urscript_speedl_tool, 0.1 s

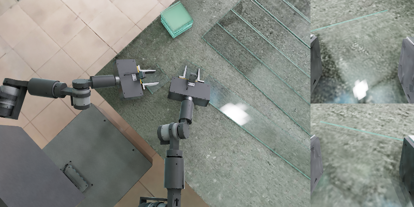R 157 865 279, 19 47 86, 97 0 -22, 46. L -9 865 250, 86 47 21, 23 0 -97, 45. Base. Head 0 48. Camera 885, 0 99 16, 100 0 0

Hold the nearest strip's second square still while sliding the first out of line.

speedl(in_tool([0.000, 0.000, 0.000, 0.00, 0.00, 0.00]), a=5) # right
rq_move(120) # right
speedl(in_tool([0.002, 0.042, 0.003, 0.00, 0.00, 0.00]), a=5) # left
rq_move(120) # left
set_base([0.000, 0.000, 0.00])
set_head([0.00, 0.00])
